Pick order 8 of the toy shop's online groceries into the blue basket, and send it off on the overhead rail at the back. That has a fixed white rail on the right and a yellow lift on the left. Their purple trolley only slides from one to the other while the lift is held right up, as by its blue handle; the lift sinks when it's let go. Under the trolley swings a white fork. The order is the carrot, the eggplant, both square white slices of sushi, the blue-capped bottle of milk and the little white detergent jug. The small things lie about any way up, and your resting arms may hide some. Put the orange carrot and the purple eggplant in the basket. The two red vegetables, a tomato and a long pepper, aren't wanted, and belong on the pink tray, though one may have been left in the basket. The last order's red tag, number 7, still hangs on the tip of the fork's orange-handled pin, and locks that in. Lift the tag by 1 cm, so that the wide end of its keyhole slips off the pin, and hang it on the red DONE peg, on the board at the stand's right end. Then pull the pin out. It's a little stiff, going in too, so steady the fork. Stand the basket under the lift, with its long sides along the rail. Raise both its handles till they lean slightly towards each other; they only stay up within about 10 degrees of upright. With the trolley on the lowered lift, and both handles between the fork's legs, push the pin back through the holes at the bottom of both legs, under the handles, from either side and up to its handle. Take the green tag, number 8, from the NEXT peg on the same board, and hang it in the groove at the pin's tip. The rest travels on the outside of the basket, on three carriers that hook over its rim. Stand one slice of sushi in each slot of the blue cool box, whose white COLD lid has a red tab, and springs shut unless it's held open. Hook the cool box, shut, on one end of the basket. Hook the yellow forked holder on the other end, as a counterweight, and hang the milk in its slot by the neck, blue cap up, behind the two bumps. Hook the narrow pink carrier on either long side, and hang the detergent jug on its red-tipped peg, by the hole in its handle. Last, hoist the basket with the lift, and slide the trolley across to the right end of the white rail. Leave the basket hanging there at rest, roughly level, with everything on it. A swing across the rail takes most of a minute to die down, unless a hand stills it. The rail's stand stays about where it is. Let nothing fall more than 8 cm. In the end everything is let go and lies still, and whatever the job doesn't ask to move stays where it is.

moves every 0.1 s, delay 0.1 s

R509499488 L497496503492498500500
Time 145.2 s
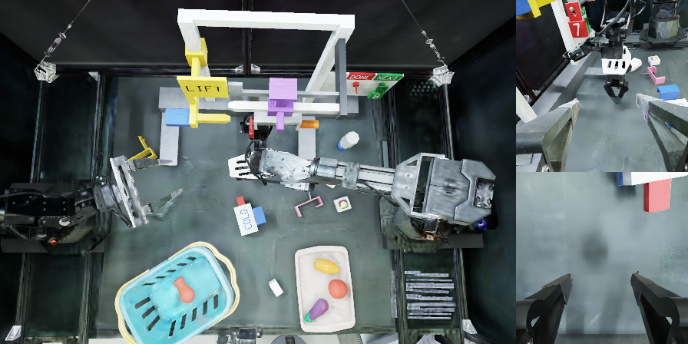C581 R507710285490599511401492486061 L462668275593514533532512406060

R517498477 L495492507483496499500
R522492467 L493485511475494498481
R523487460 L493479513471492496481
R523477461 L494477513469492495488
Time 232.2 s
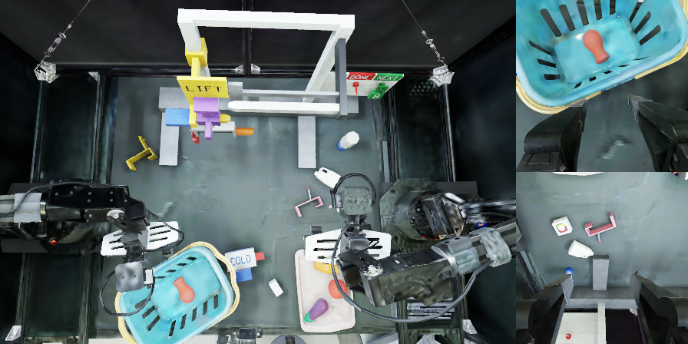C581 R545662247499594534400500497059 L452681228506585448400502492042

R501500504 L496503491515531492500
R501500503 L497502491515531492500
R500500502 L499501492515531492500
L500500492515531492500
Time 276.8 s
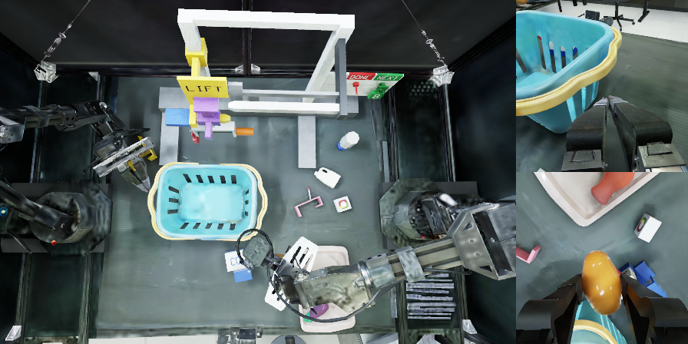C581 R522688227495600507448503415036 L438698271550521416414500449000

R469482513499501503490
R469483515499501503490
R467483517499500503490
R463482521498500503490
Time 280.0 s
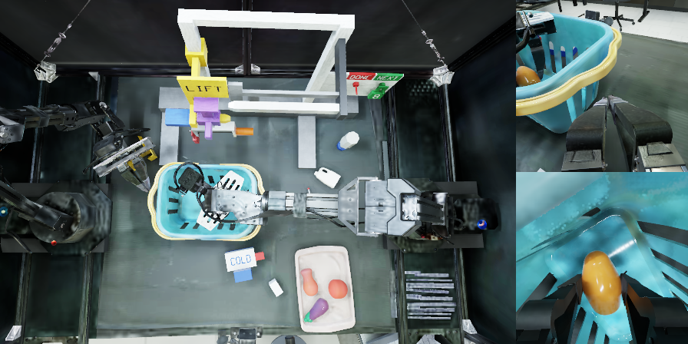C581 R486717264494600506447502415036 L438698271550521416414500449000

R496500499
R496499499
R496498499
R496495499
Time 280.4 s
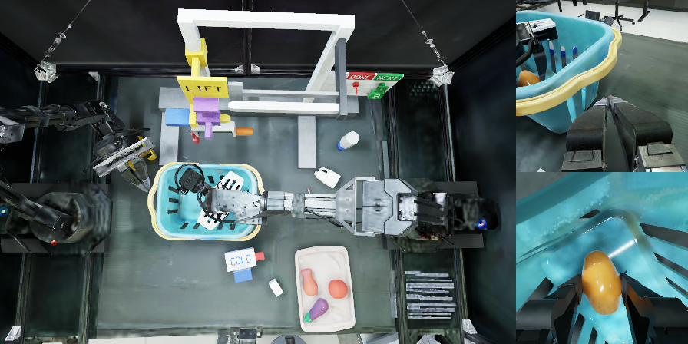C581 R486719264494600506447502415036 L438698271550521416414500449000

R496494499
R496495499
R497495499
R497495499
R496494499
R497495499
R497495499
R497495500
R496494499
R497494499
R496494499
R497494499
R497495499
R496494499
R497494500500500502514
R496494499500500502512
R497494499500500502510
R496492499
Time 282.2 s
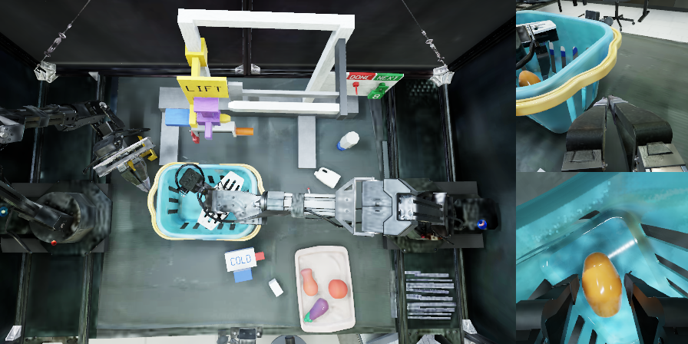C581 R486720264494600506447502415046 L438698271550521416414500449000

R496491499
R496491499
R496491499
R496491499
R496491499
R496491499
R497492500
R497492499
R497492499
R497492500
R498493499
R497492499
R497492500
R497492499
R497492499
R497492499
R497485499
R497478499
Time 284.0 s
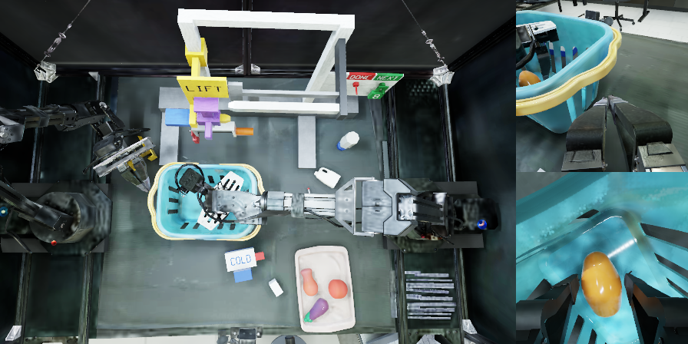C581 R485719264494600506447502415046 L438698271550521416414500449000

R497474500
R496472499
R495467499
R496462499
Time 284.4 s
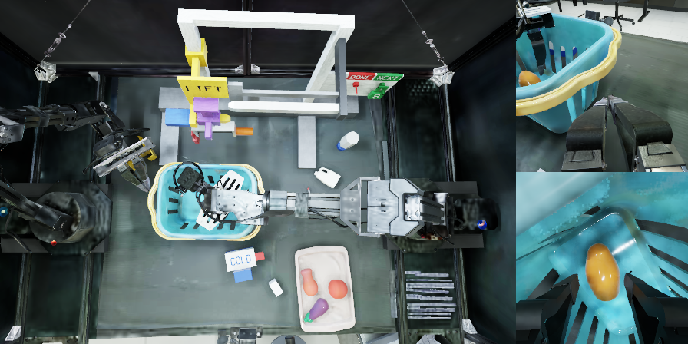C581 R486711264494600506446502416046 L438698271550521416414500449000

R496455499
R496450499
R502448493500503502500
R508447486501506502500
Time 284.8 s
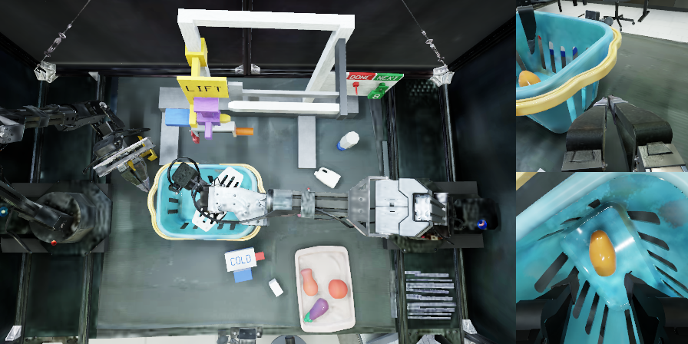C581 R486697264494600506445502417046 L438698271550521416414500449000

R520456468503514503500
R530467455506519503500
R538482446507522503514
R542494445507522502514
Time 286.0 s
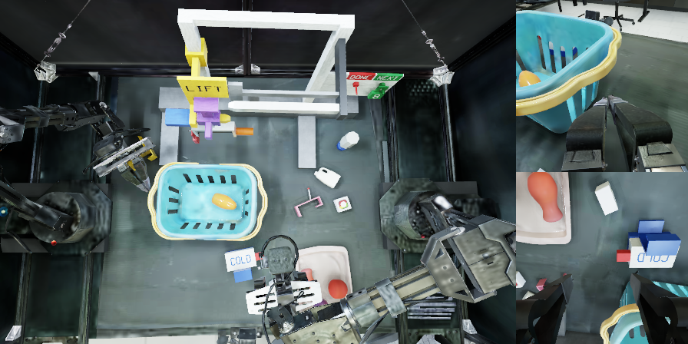C581 R524688214501595530400503492059 L438698271550521416414500449000

R544530454508523497500
R543534455508522497500
R542539456508521497500
R541542457508520497500
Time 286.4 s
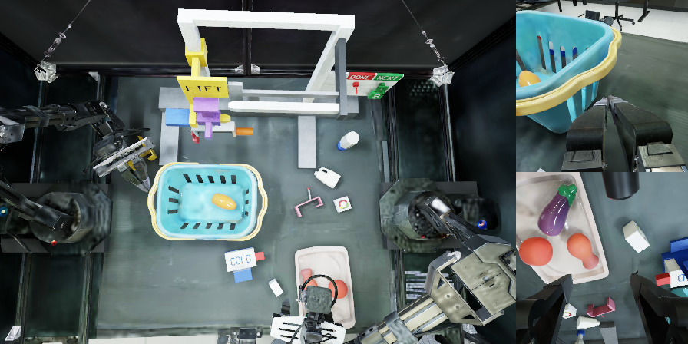C581 R538696198509593534403502522059 L438698271550521416414500449000

R533540465507516497500
R526535472506513497500
R515523485504507498500
R507513493503503498500
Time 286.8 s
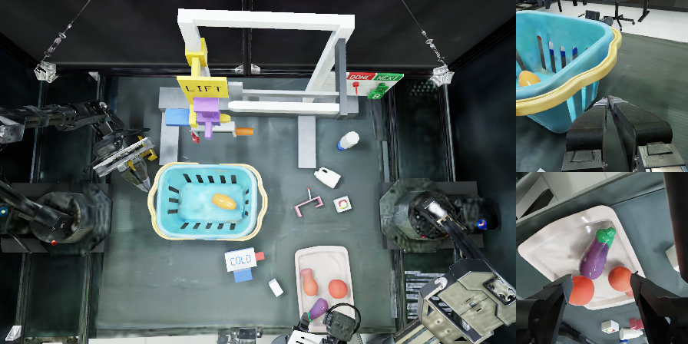C581 R548706187517591537408501539059 L438698271550521416414500449000

R502508498
R502508500
R502507500
R502507500
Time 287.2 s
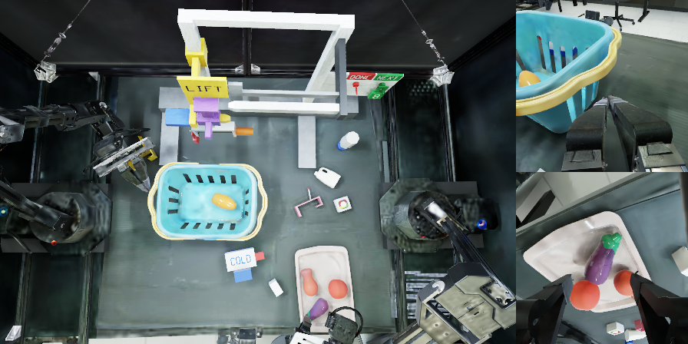C581 R548706187517591537408501540059 L438698271550521416414500449000

R502507500
R502507500
R502507500
R503507501
R502507501
R502507501
R502507500
R503507501
R501505500
R502504499
R501504500
R501504500
R501504500
R501504500
R501504500
R501504499
R501504500
R501504500
R501504500
R501504500
R503513503501499499500
R505521506501498499500
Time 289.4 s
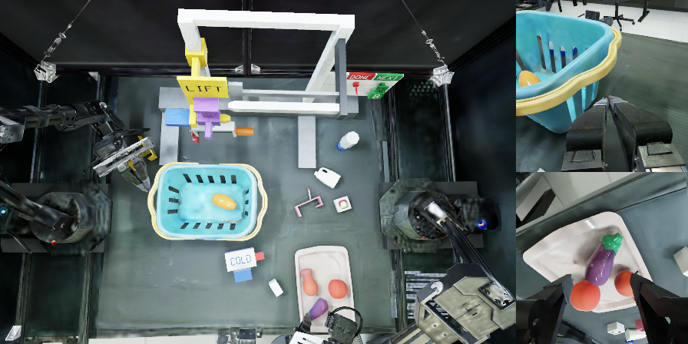C581 R548708187517591537408501540059 L438698271550521416414500449000

R507524509502498498500
R507522510502498498500
R507520509502499498500
R505518509502499498500
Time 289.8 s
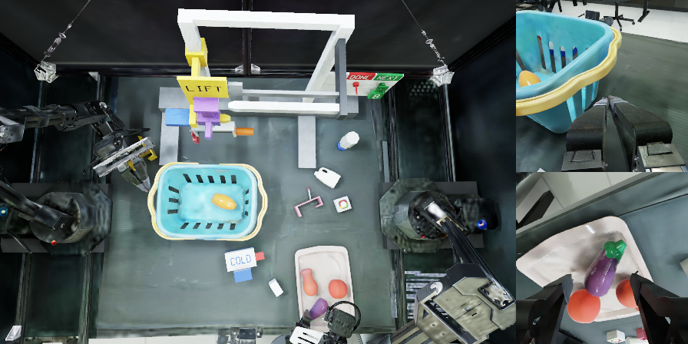C581 R549713188516592537408501538059 L438698271550521416414500449000

R505516508503499498500
R504514508503499498500
R504514508502500498500
R505514508502500498500
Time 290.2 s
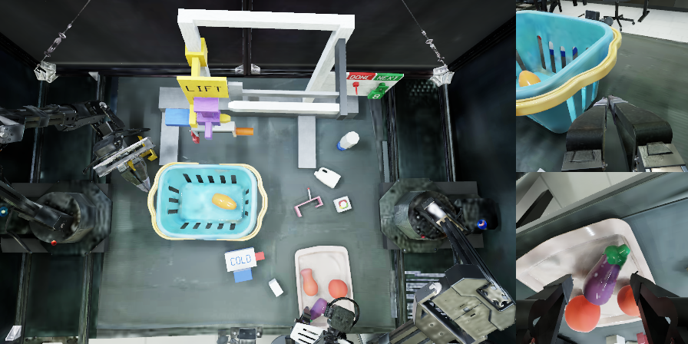C581 R550716189516592537407501538059 L438698271550521416414500449000

R505514508502500498500
R504511507502500498500
R503509508503500498500
R503507506503500498460
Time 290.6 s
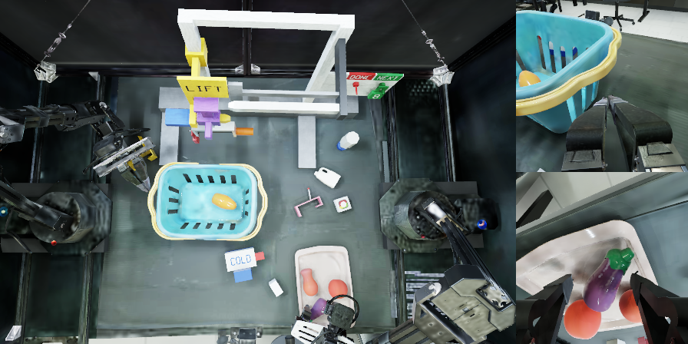C581 R550718190516592537407501537059 L438698271550521416414500449000

R503507506503500498460
R503507506503500498460
R503507506502500498467
R503506506502500498470
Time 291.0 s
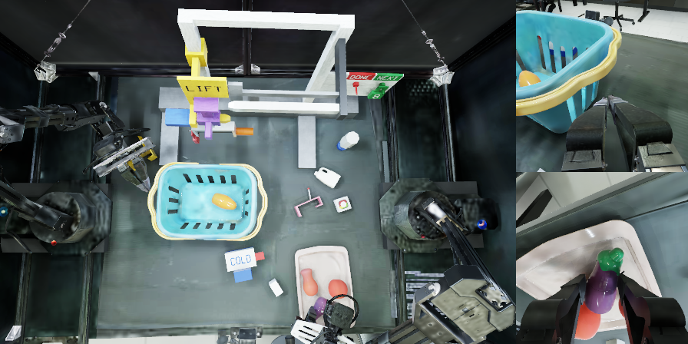C581 R550718190515592537407501537030 L438698271550521416414500449000

R503506506502500498471
R503506506502500498471
R503506506502501498490
R503506506502501498490
R503506505502500498490
R504506505502500497490
R503506505502500498490
R503506505502500498490
R503506505502500498490
R503506505502500498490
R503506506502500498490
R503506506502501498490
R503506506502501498490
R503506505502500498490
R503506505502500498490
R504499506502500497490
R503491506502500498490
R499476506
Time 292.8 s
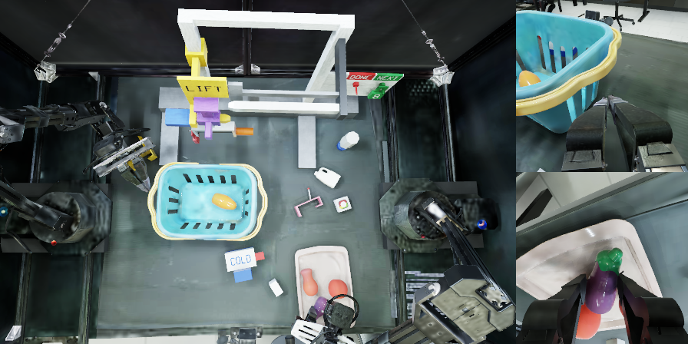C581 R551717191517591538407501538029 L438698271550521416414500449000

R494462505501498499490
R477453508500493499490
R461451513500490500490
R457460520500490501490
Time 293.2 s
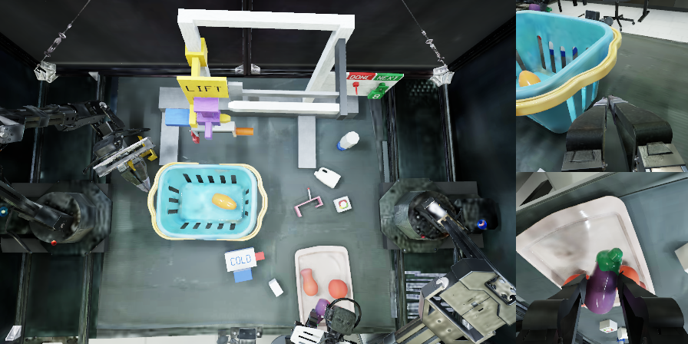C581 R545704192515590540405502530029 L438698271550521416414500449000

R460469523500491501490
R464474524500492501490
R475482517501494501490
R475484518501494501490
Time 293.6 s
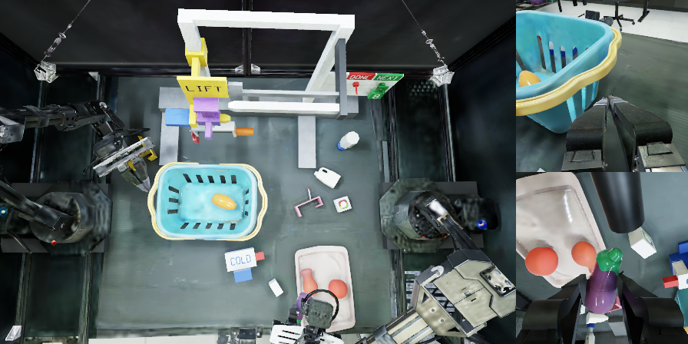C581 R533696199511590541402502521029 L438698271550521416414500449000

R472483521500493501490
R468482526500492501490
R474486523500495501490
R475487523500495501490
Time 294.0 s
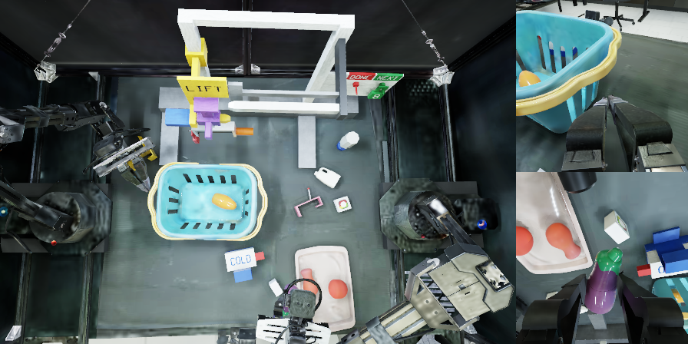C581 R525691206507591542401502512029 L438698271550521416414500449000

R473487524501493501490
R468485528501492501490
R475489524501495501490
R475492525501495500490
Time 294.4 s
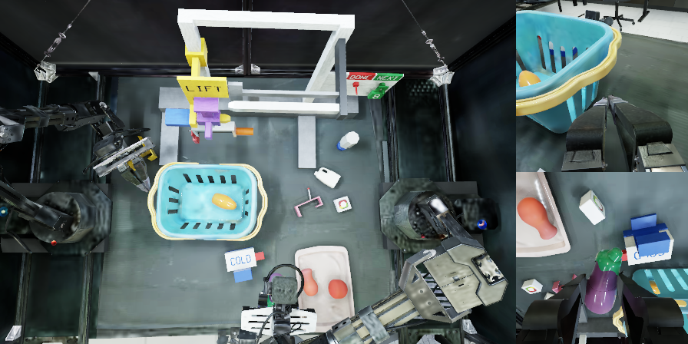C581 R516686213502591542400501504029 L438698271550521416414500449000

R473494527501493500490
R469494530501492500490
R475496526501495500490
R476497526501495500490
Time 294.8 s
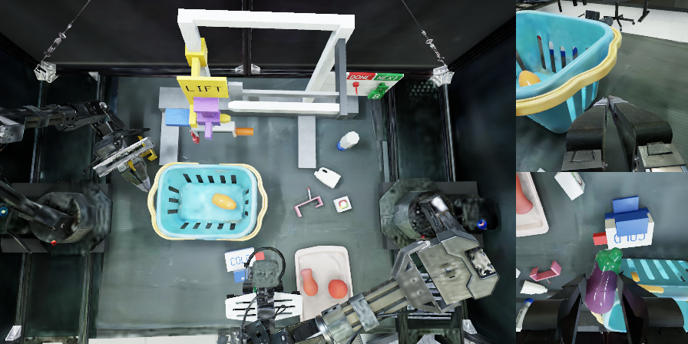C581 R508683221499591542400501495029 L438698271550521416414500449000

R473497528501493500490
R469497531501492501490
R476498527501495501490
R477499528501495500490
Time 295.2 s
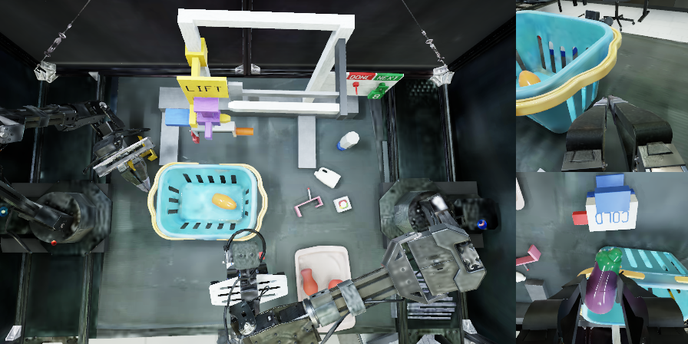C581 R500682230495591541401500487029 L438698271550521416414500449000

R475499529501493500490
R471498533501492500490
R477499529501496500490
R477501530501496500490
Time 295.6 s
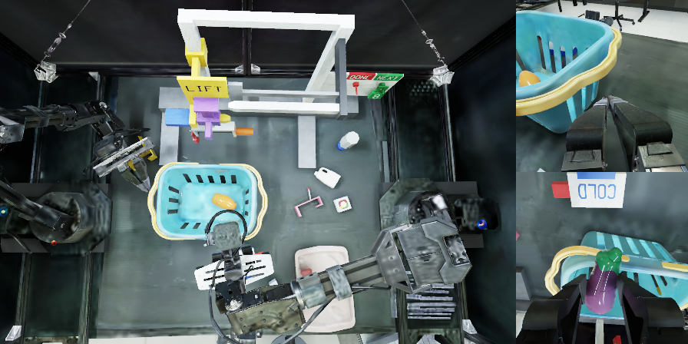C581 R492680239492591541402501479029 L438698271550521416414500449000

R475501532501494500490
R472502535502493501490
R479501529501496501490
R480503531501496501490
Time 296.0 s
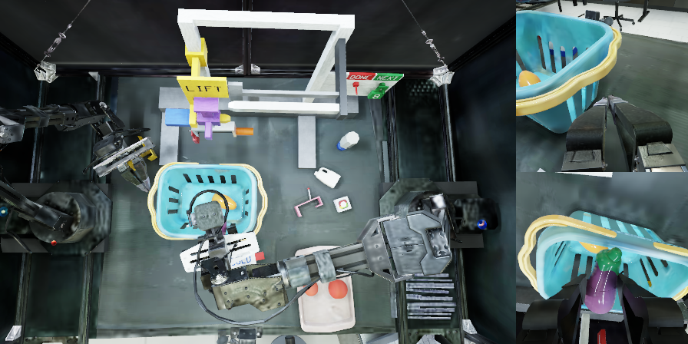C581 R485681248489591540404501473029 L438698271550521416414500449000

R478505533501494500490
R475506536501493500490
R481505531501496500490
R483509531500497501490
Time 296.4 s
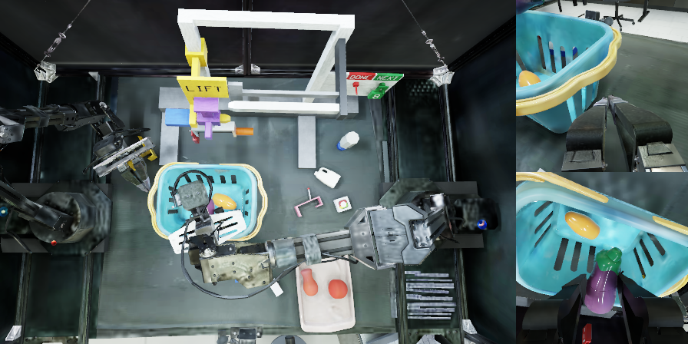C581 R478682258486591540406501466029 L438698271550521416414500449000

R482514532500496501490
R480516533501495501490
R485525527501497501490
R491534518
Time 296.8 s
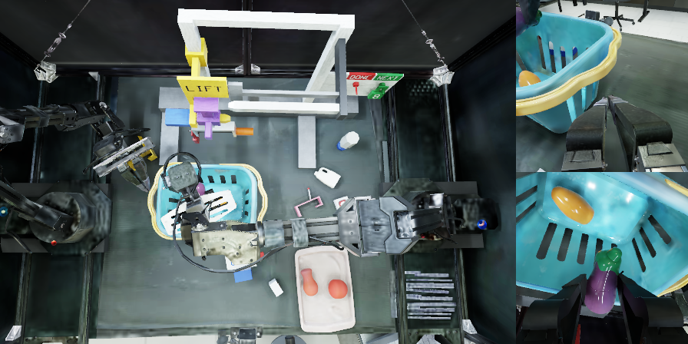C581 R472687267484590539408500462029 L438698271550521416414500449000

R495528509
R499533504
R500538503
R500532503
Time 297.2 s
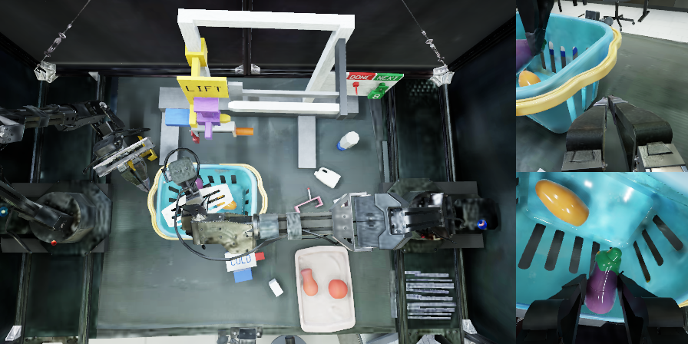C581 R471697268482590539408499461029 L438698271550521416414500449000

R501529504
R501529503
R501528504
R500520504
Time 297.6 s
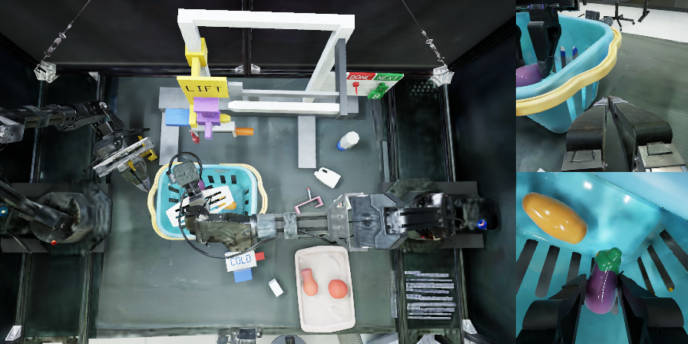C581 R471705268482590539408499461029 L438698271550521416414500449000

R501518504
R501517505
R501517504
R501513503
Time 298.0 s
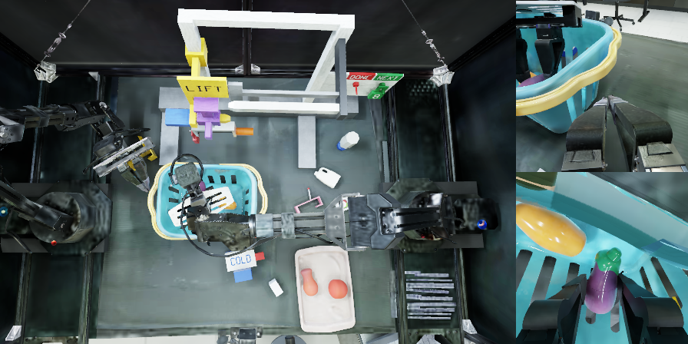C581 R471710268482590539408499460029 L438698271550521416414500449000

R502512503
R502513504
R502514505
R501514505
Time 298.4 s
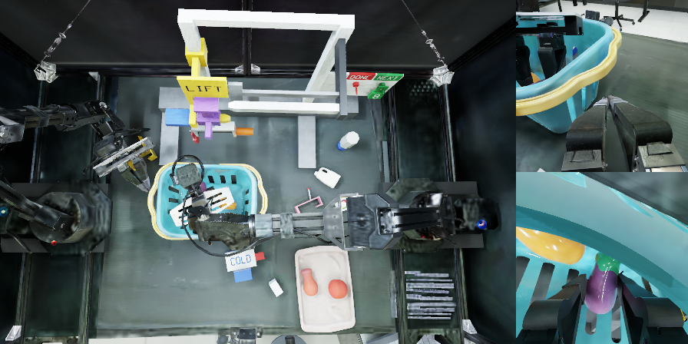C581 R471713268482590539408499460029 L438698271550521416414500449000

R501512505
R502509504
R502507504
R502506504
